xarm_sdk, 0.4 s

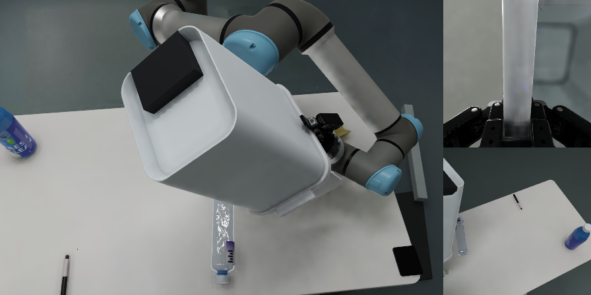R 447 446 364, 36 -41 84, 56 -63 -54, 22. Camera 849 441 979, -43 -16 -89, -37 93 1
arm.set_servo_cartesian([446.7, 446.0, 364.2, -33.0, 0.3, -138.4])
arm.set_gripper_position(217)

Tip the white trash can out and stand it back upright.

arm.set_servo_cartesian([430.6, 467.0, 372.9, -24.6, 0.1, -138.7])
arm.set_gripper_position(0)
